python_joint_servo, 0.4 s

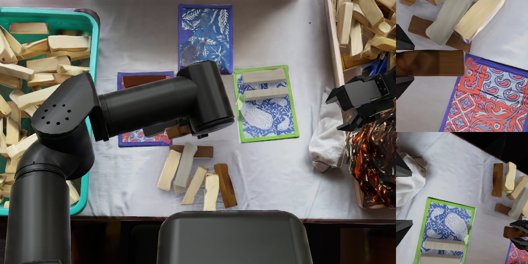R joints -26 -63 42 -99 0 2 79, 374 -276 194, -15 41 -90, 94 34 -1, 55. L joints -62 11 -90 -82 -120 -81 3, 372 33 79, 0 1 -100, 95 30 0, 33. Camera 146 33 1171, 19 0 -98, 0 -100 0
right.servo_j([-0.458, -1.093, 0.728, -1.731, 0.001, 0.043, 1.383])
right.gripper.move(0.055)
left.servo_j([-1.085, 0.197, -1.566, -1.423, -2.098, -1.414, 0.045])
left.gripper.move(0.033)

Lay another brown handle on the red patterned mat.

left.servo_j([-1.138, 0.246, -1.633, -1.465, -2.137, -1.360, 0.135])
left.gripper.move(0.000)
